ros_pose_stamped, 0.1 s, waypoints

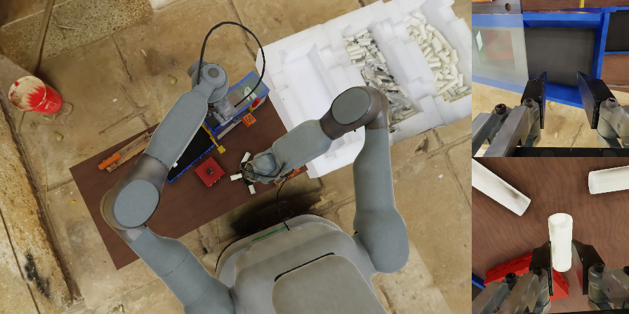R 303 30 220, 5 31 -95, -99 14 0, 19. L 538 30 442, 1 5 -100, -31 95 4, 28. Camera 275 58 1493, 8 -4 -100, -38 -92 0
right_pose: {position: {x: 0.3026, y: 0.0302, z: 0.2196}, orientation: {x: -0.650, y: 0.744, z: 0.103, w: 0.121}}
right_gripper: {position: 0.0189}
left_pose: {position: {x: 0.5379, y: 0.0305, z: 0.4424}, orientation: {x: -0.155, y: 0.988, z: 0.022, w: 0.007}}
left_gripper: {position: 0.0284}

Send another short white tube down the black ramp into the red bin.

right_pose: {position: {x: 0.3244, y: 0.0294, z: 0.2573}, orientation: {x: -0.596, y: 0.784, z: 0.124, w: 0.122}}
right_gripper: {position: 0.0000}
left_pose: {position: {x: 0.5273, y: 0.0694, z: 0.4512}, orientation: {x: -0.155, y: 0.988, z: 0.023, w: 0.007}}
left_gripper: {position: 0.0294}
